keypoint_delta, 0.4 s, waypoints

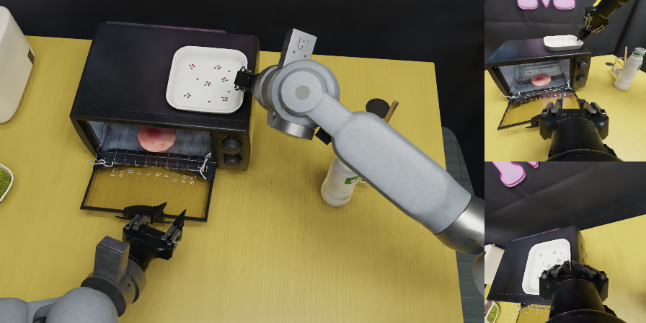R 5 778 563, -26 75 61, 92 39 -9, 7. L -127 859 334, 31 54 78, 93 -1 -36, 38. Camera 995, 0 89 45, 100 0 0

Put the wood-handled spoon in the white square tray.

R505493500484495499519510495 L501592492490491508543490493
